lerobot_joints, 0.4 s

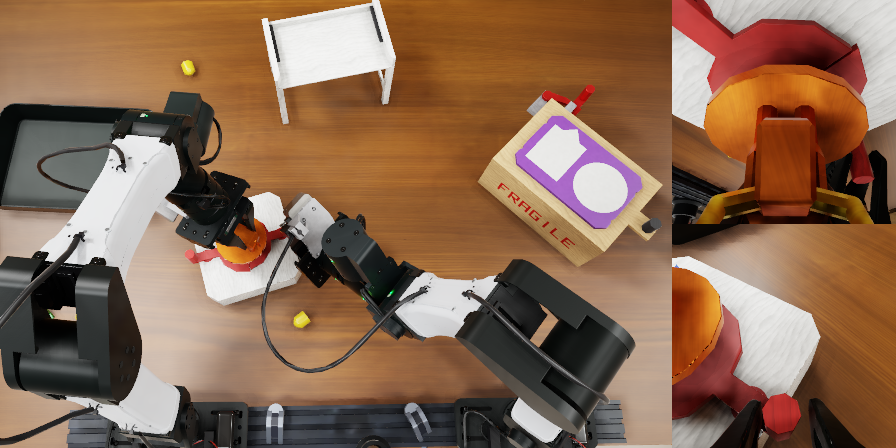R joints 49 105 36 38 3 -2, 290 81 62, 58 62 -52, 74 -67 4, 26. L joints -6 101 72 -70 21 -68, 265 155 106, -19 -35 -92, 88 -47 -1, 25. Camera 29 22 903, 30 0 -95, -1 -100 0
{"right_j1.pos": 49.0, "right_j2.pos": 105.2, "right_j3.pos": 36.2, "right_j4.pos": 38.0, "right_j5.pos": 2.6, "right_j6.pos": -2.1, "right_grip.pos": 27, "left_j1.pos": -5.6, "left_j2.pos": 101.0, "left_j3.pos": 71.7, "left_j4.pos": -69.7, "left_j5.pos": 21.4, "left_j6.pos": -67.7, "left_grip.pos": 26}

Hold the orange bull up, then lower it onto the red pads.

{"right_j1.pos": 49.2, "right_j2.pos": 95.1, "right_j3.pos": 30.0, "right_j4.pos": 33.2, "right_j5.pos": 2.4, "right_j6.pos": -2.1, "right_grip.pos": 27, "left_j1.pos": -5.6, "left_j2.pos": 101.0, "left_j3.pos": 71.7, "left_j4.pos": -69.7, "left_j5.pos": 21.4, "left_j6.pos": -67.7, "left_grip.pos": 13}
